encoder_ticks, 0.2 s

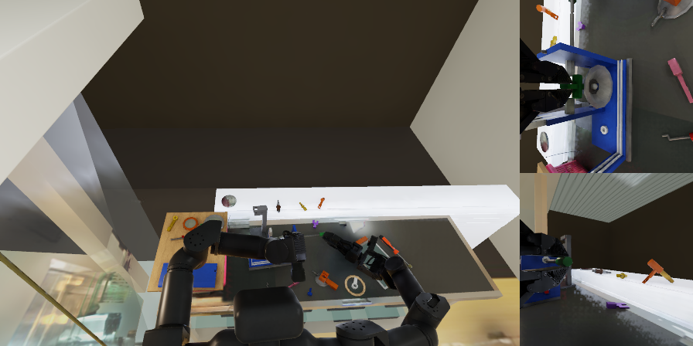R joints -37 -65 55 -61 -131 49 48, 508 -323 112, 62 78 0, 0 0 -100, 16. L joints -94 3 -101 -96 -36 14 -87, 471 -122 146, 56 6 -82, -11 99 0, 8. Camera -85 24 1179, 68 -4 -73, -3 -100 2
1628,1304,2677,1352,559,2610,2594,16,984,2084,904,950,1641,2210,1056,8

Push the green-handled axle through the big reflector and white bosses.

1628,1304,2677,1352,559,2610,2594,0,983,2086,905,954,1643,2204,1059,0
